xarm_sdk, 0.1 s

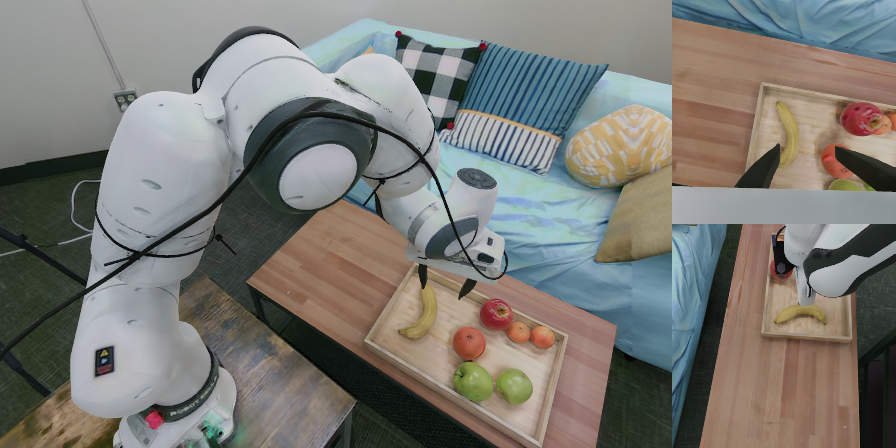R 516 -252 132, 1 -3 -100, 25 -97 3, 78. Camera -19 -361 875, 53 44 -73, 63 -78 -1
arm.set_servo_cartesian([516.5, -251.8, 131.9, 178.2, 0.1, 14.8])
arm.set_gripper_position(832)

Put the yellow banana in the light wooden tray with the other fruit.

arm.set_servo_cartesian([503.7, -242.3, 141.1, 180.2, 0.0, 15.3])
arm.set_gripper_position(846)
